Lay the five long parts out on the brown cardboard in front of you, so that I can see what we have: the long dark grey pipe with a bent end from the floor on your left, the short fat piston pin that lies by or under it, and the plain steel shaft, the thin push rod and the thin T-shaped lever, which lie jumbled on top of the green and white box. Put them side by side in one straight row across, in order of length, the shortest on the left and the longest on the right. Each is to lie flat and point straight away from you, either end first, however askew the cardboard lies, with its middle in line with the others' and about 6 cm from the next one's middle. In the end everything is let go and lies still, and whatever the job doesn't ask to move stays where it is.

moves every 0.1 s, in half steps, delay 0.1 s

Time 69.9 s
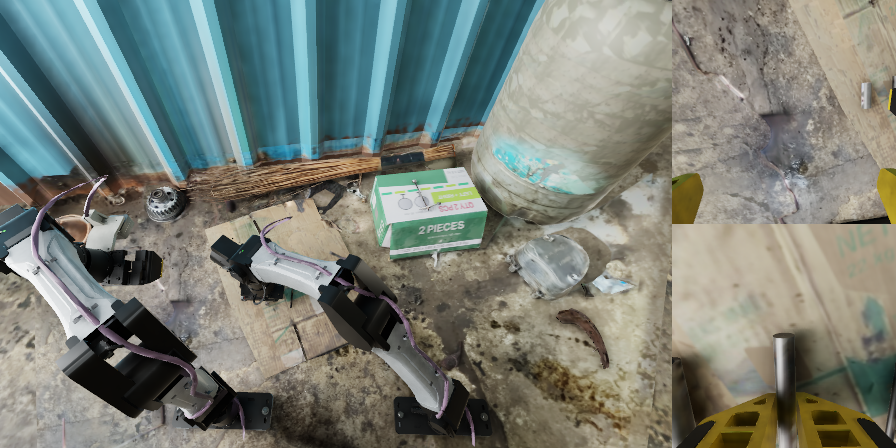C555 R458712339501599517600500498010 L398663332518591538598482497094

R500500500500498500522
R500500500500498500522
R500500500500500500518
hold
hold
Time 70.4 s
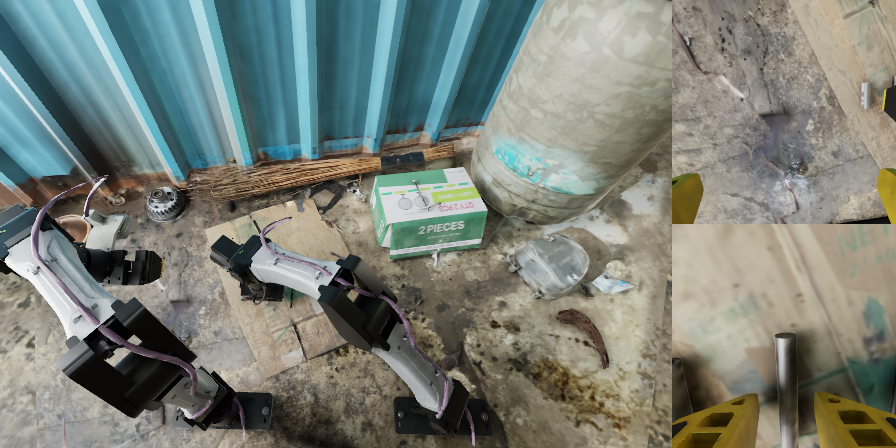C555 R457712339501599517600500498030 L398663332518591538598482497094

hold
R500474500
R500448500
R503404503
R507368506
R533354517501496502500
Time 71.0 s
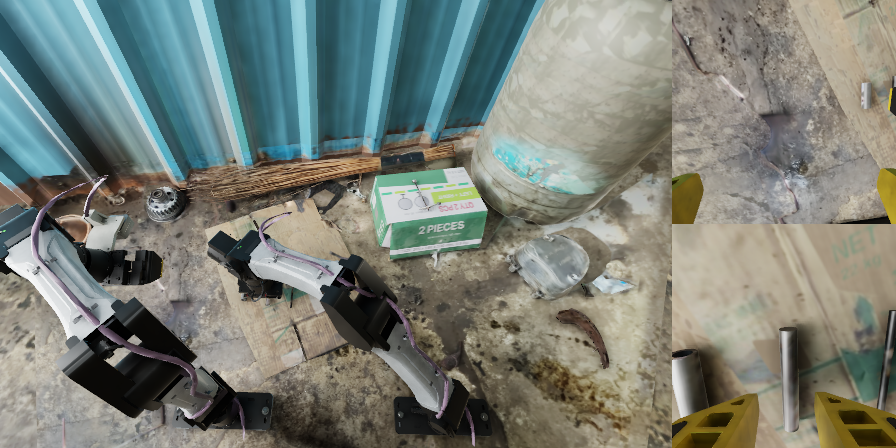C555 R457706340500599517600500498030 L398663332518591538598482497094

R563354524
R596364537501492497500
R580390535502494499500
R584390540505492502500
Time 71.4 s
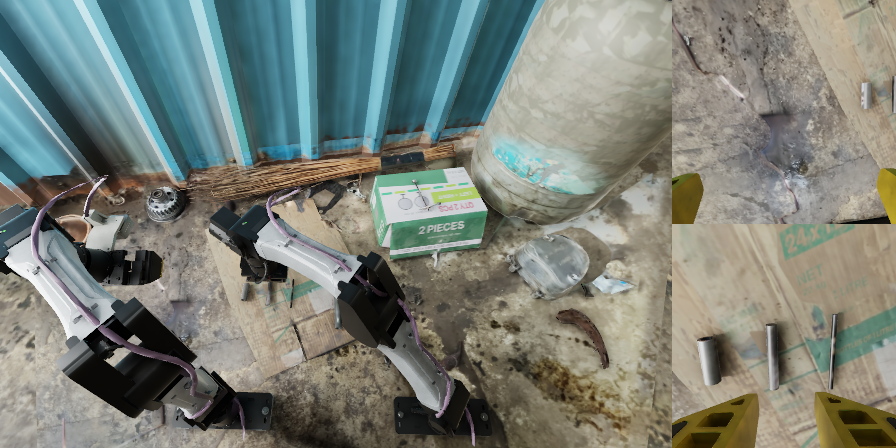C555 R463691343501599515600499499030 L398663332518591538598482497094

R577406536506488504500
R579410538506488504500
R583412541506488504500
R562432527506490504500
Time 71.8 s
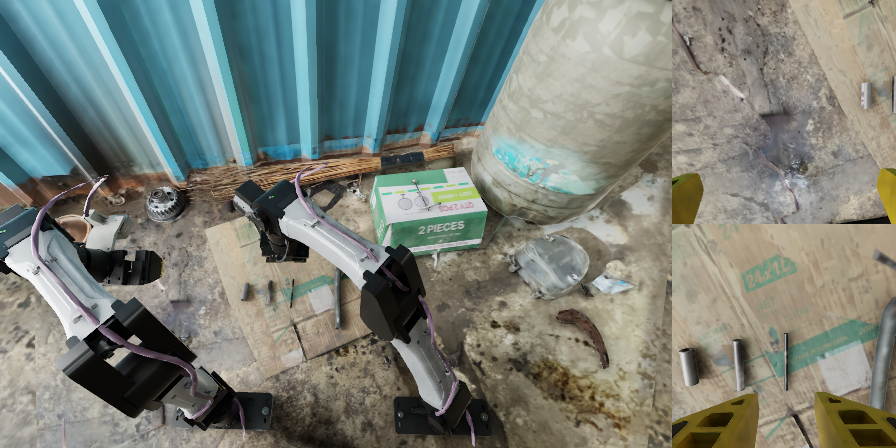C555 R474681350501599516600499502030 L398663332518591538598482497094

R562440525505490502500
R564440526506488504500
R575436533506488504500
R564442526506492504500
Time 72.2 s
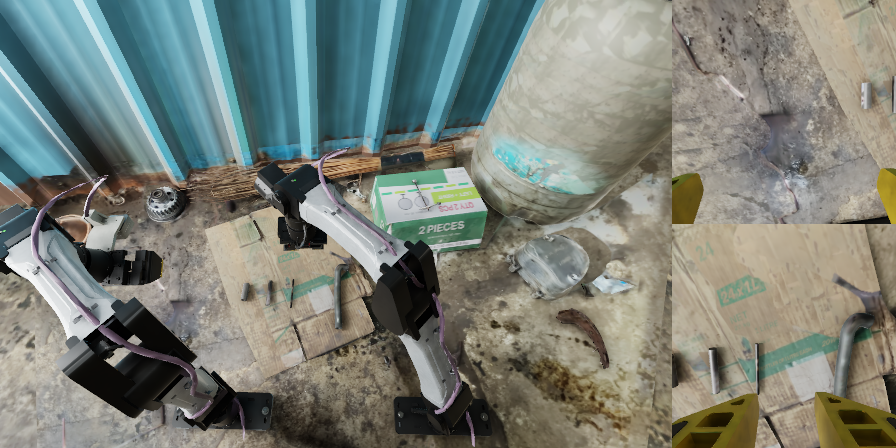C555 R483677355501599516600498506030 L398663332518591538598482497094

R567442529506492504500
R567444527506488504500
R576442535507488506500
R562444527509490505500
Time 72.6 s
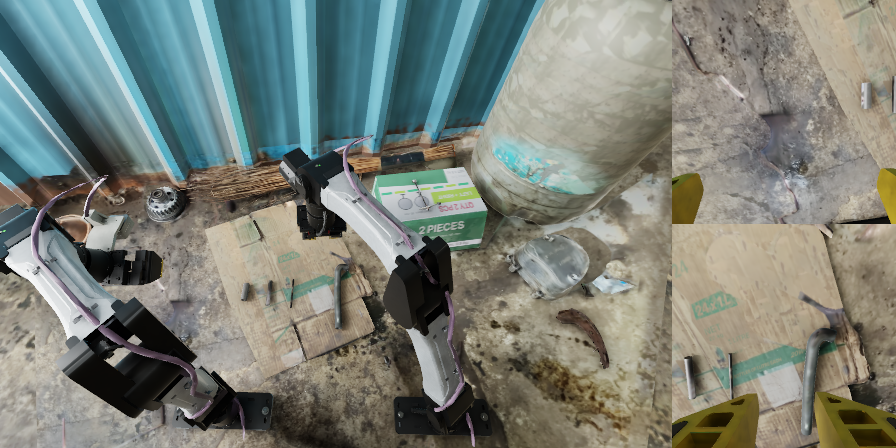C555 R493674360501599515600497508030 L398663332518591538598482497094

R565440528509490507500
R563442529511488506500
R572440536511488506500
R559442529511492506500
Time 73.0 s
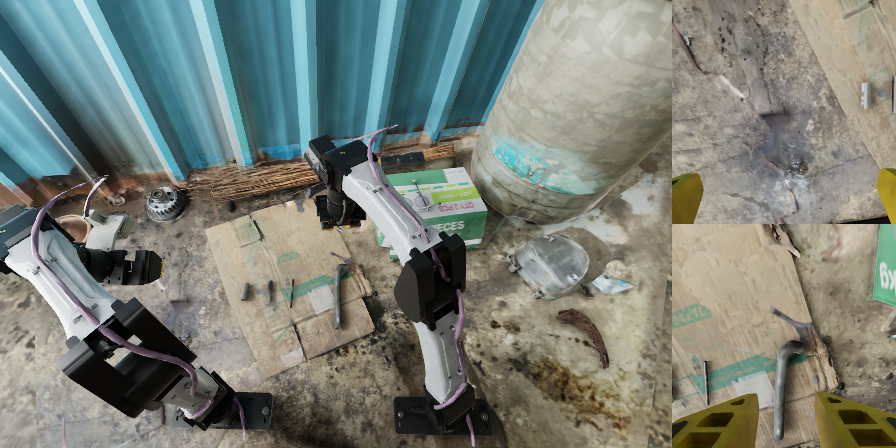C555 R503672366500599515599498511030 L398663332518591538598482497094

R562442532513490506500
R562444532513488506500
R573444538513486506500
R559446530513490506500
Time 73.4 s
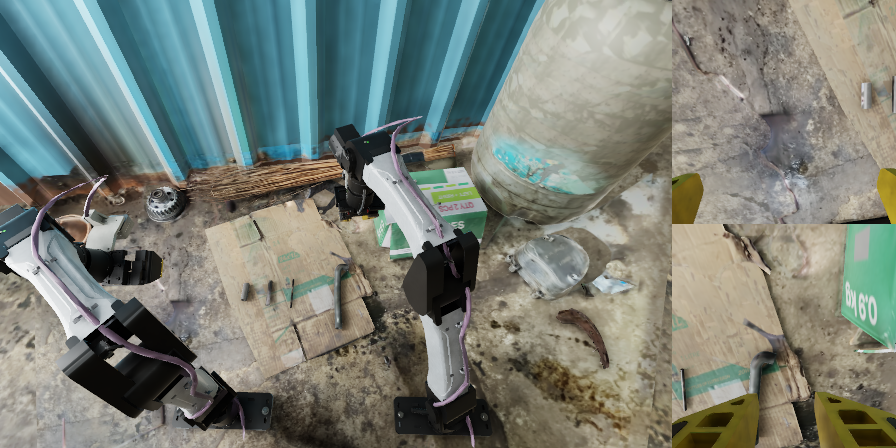C555 R513670371499599516599498513030 L398663332518591538598482497094

R562452532512490504500
R562460532510488505500
R572462540512488504500
R556470534510490503500
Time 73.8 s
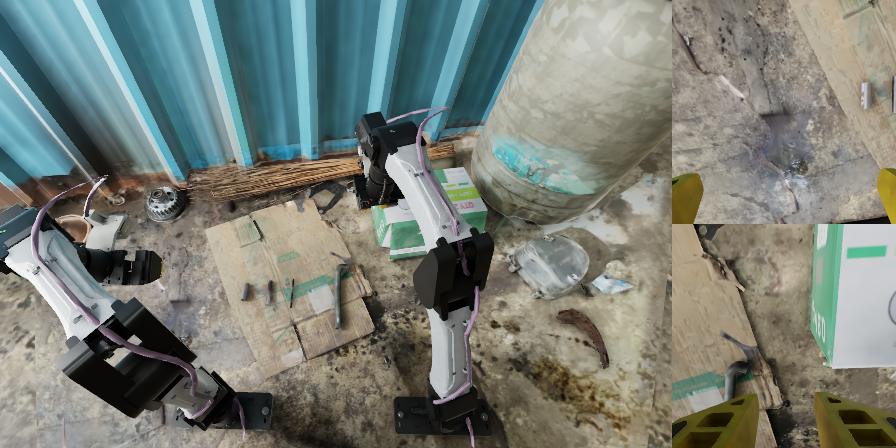C555 R523666377498598520599499516030 L398663332518591538598482497094

R561482534507490502500
R560492537507488502500
R569494544507488502500
R555490536507492502500
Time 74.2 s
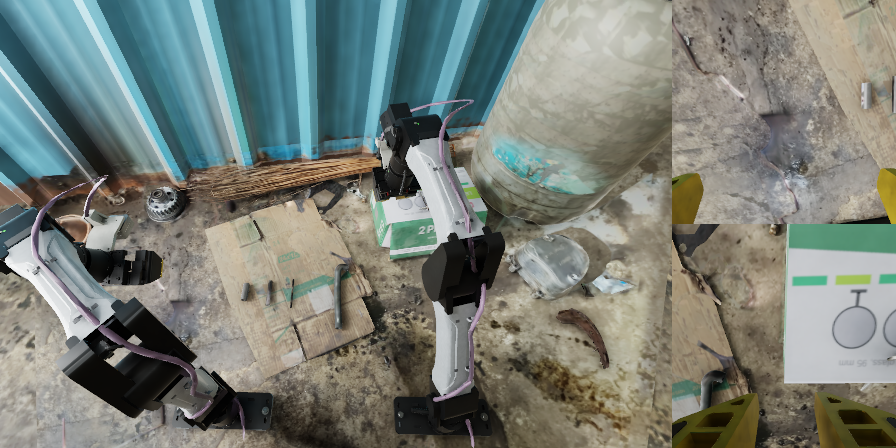C555 R533665382497598522598499519030 L398663332518591538598482497094

R558490539509492501500
R558494537509490501500
R567496545510488503500
R554496534510492503500
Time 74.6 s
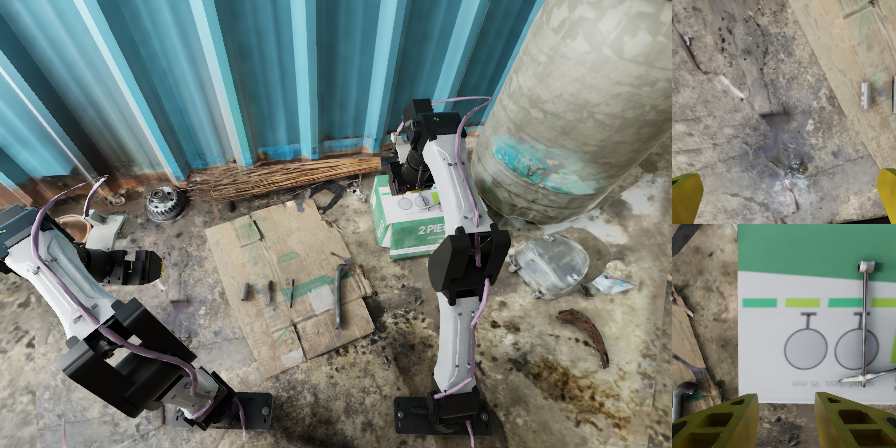C555 R542666388497597524598498521030 L398663332518591538598482497094

R554508534507494502500
R547518531504492500500
R544528536505492502500
R539524534505494502500
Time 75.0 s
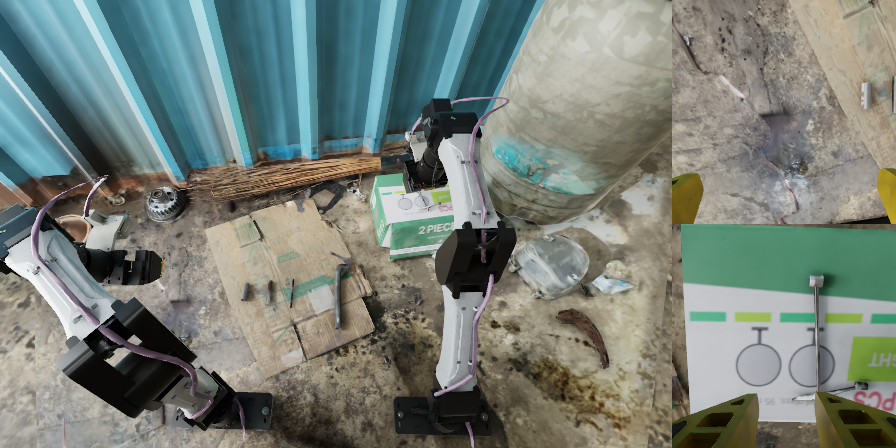C555 R551670392497597524598498522030 L398663332518591538598482497094

R530520527505496502500
R516518518503496503500
R503520514
R503524512501498502500
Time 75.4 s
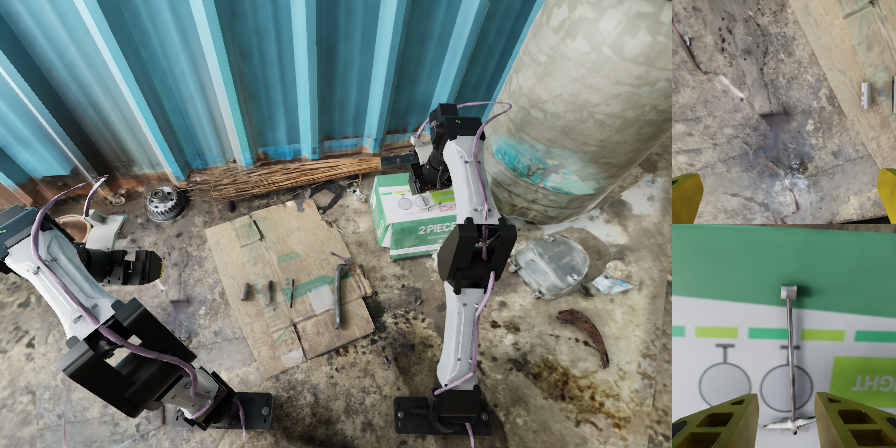C555 R555675395497597523597498523030 L398663332518591538598482497094

R504520511
R505508513503498503500
R504510511
R504510509501498502500
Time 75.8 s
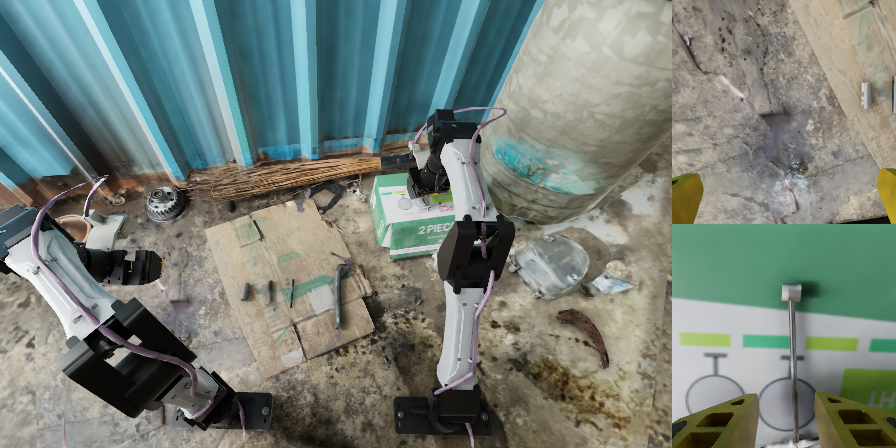C555 R555679395497598521597498523030 L398663332518591538598482497094

R504514509
R505512507
R505506507
R505500507
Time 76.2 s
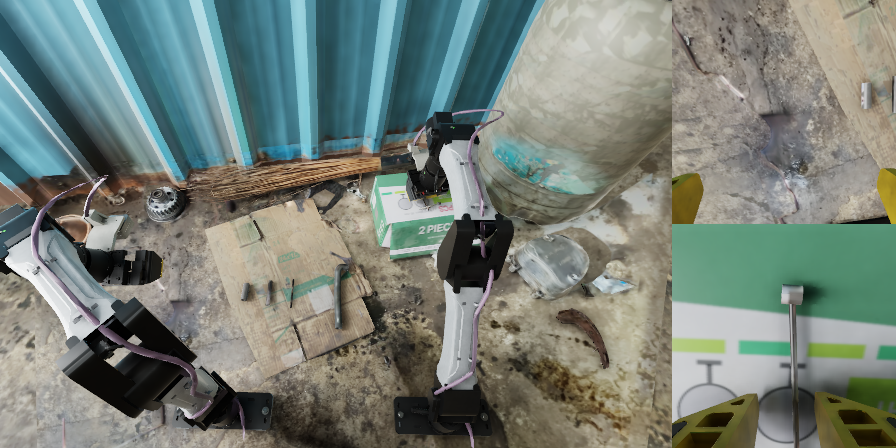C555 R555681395497598520597499524030 L398663332518591538598482497094

R505498507
R505498507
R504498505
R504498505
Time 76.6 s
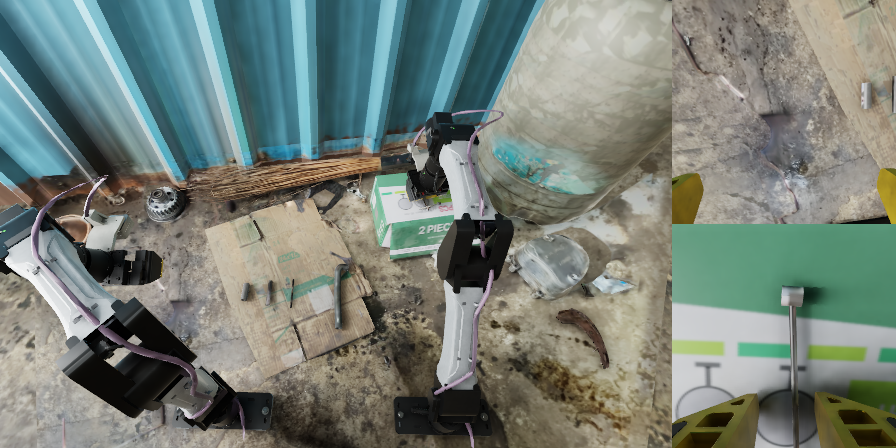C555 R555681395497598520597498524030 L398663332518591538598482497094

R504496505
R504498505
R504498505
R504498505
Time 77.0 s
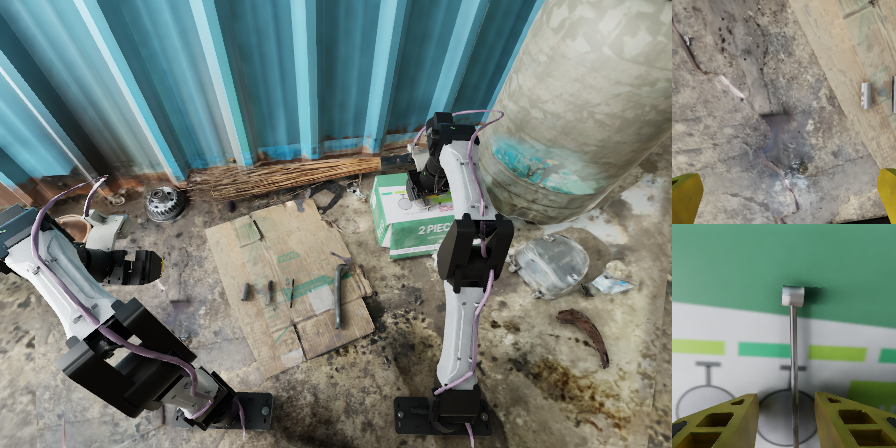C555 R555681395496598520597499524030 L398663332518591538598482497094

R504498505503502501470
R504498505503502501470
R501498502501500502488
hold
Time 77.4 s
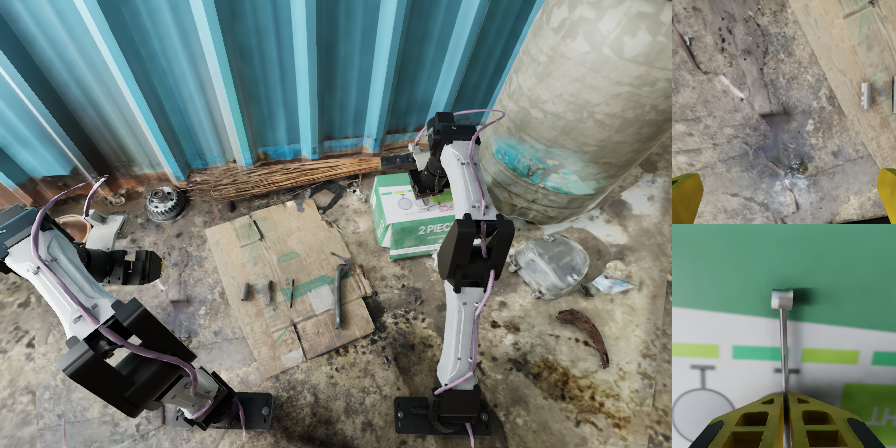C555 R556681396496598521597499524002 L398663332518591538598482497094

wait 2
R498488501
R500476500
R500442500509500501499
R502414495514500499499
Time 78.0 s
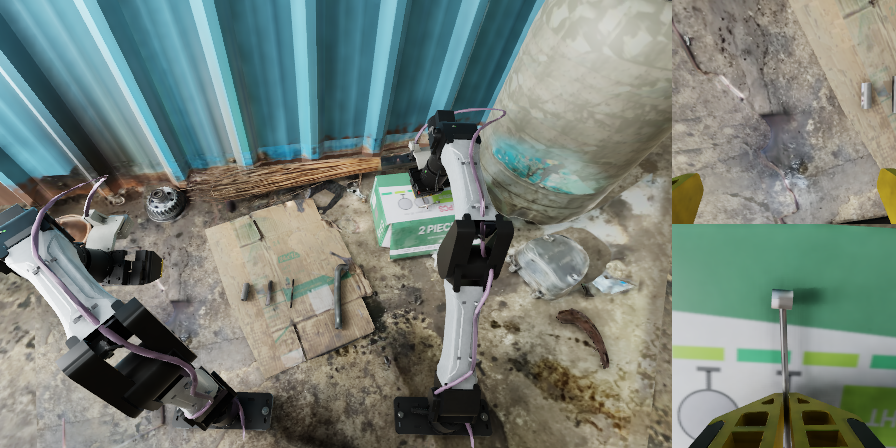C555 R555680397495597522597500524002 L398663332518591538598482497094

R503426490512500497499
R503440490510500498499
R505460490506502498499
R504466488
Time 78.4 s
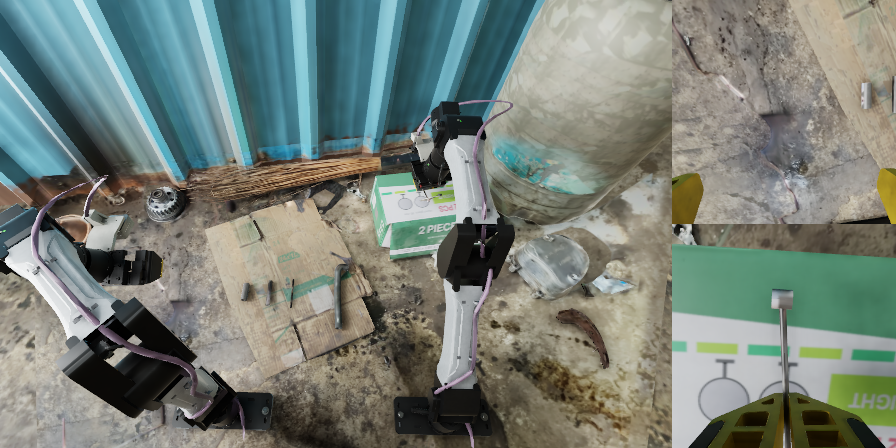C555 R555674397494597525597499524002 L398663332518591538598482497094

R503466490506502498499
R503464492507502497499
R503466492507502497499
R504470494506502498499
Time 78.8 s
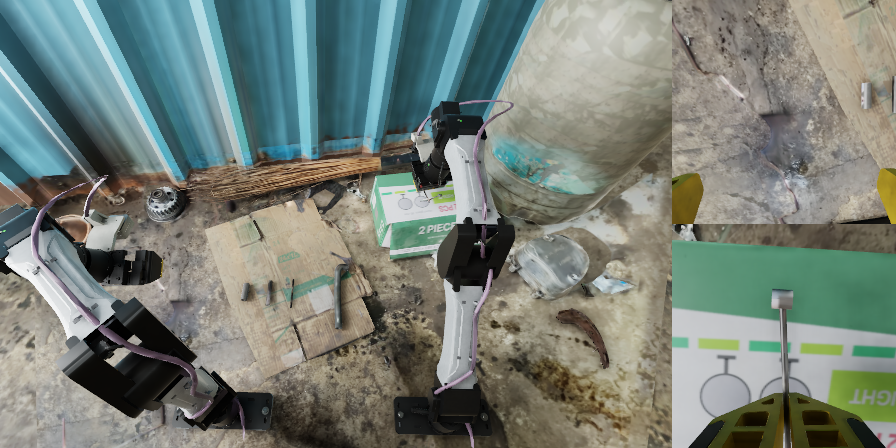C555 R555673397494597525597499524002 L398663332518591538598482497094

R503482497
hold
R503506501
R501506504
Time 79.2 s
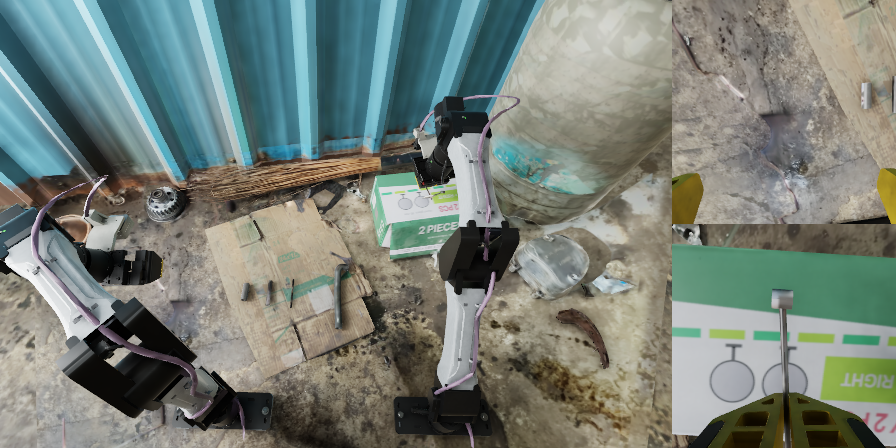C555 R555669396495596528597498524002 L398663332518591538598482497094

R501506504
R500506504
R500508504
R500508504
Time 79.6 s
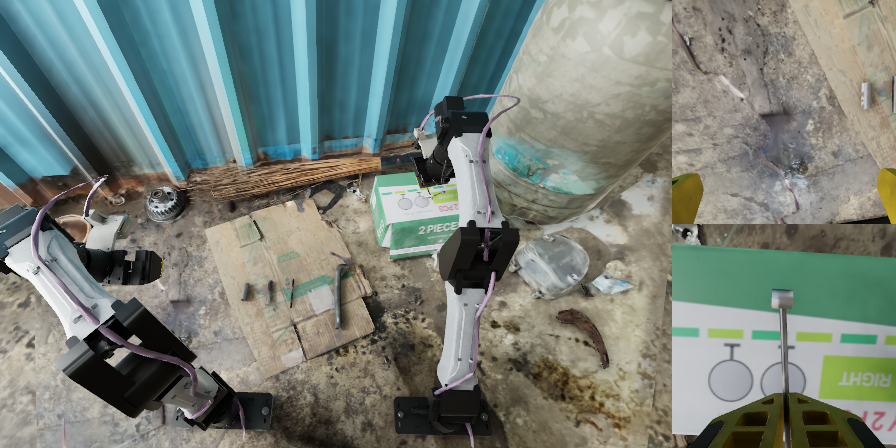C555 R556669396496596528597497524002 L398663332518591538598482497094

R499510503
R499512503
R501512502
R499512503
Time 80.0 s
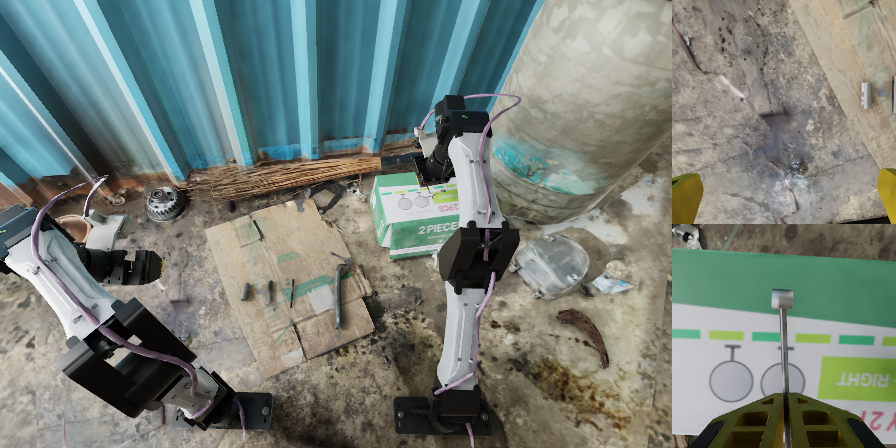C555 R556668396496596529597497524002 L398663332518591538598482497094

R500510500
R500504500
hold
hold
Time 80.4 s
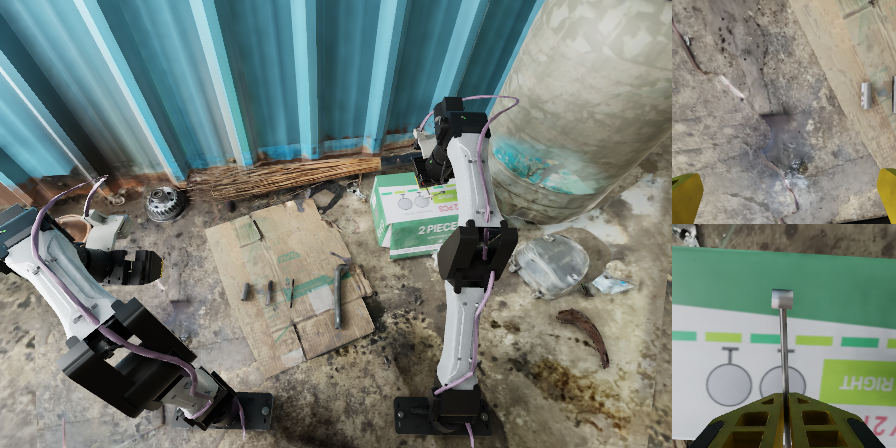C555 R556670396496596528597498524002 L398663332518591538598482497094

R483498485
R467494472
R446488455
R429460451509502501499
R422442454515502500499
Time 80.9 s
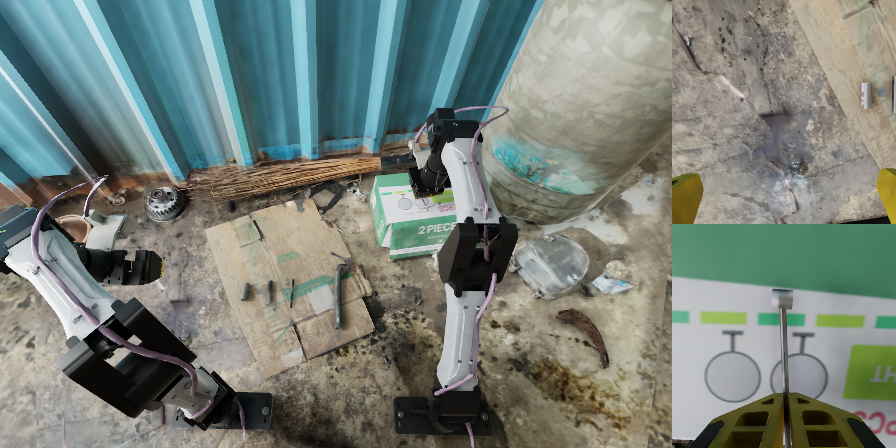C555 R552676391496598519597499523002 L398663332517591538598482497094

R422444454517506500499
R429458451513508501499
R432472447509510501499
R432478447509510501499
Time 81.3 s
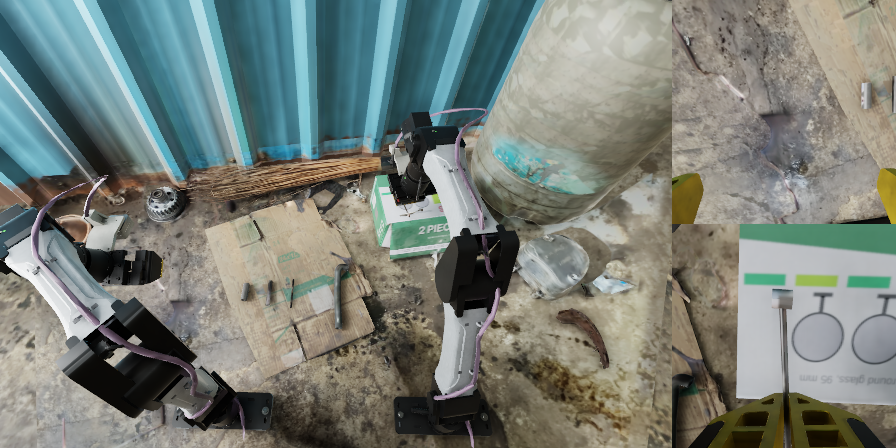C555 R539671382496598522597499523002 L398663332517591538598482497094

R430478448509512501499
R429478446509512501499
R431480445510512503499
R432486443510512503499
